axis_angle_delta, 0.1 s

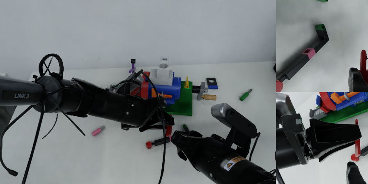R 246 -51 135, 76 41 -51, -6 -73 -68, 23. L 317 -24 101, 16 -77 -62, -14 -64 76, 15. Camera -12 20 547, 69 4 -72, 0 -100 -5

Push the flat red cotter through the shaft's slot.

right position: 0.8 0.2 0.0; rotation: -0.57 -0.78 0.27 7.2; gripper: 2.4
left position: 1.0 0.0 2.1; rotation: -0.32 -0.94 0.15 3.6; gripper: 0.0
